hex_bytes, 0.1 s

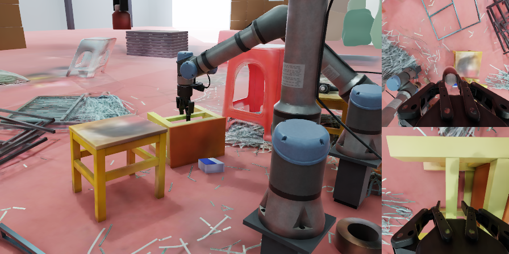R -26 484 1487, 0 100 0, 51 0 -86, 60. L -183 -20 875, 0 100 0, -62 0 79, 32. Camera 664, 0 34 94, 100 -1 0

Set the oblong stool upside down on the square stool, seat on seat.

80480D8078027F67FFC61800800800800800800FF3
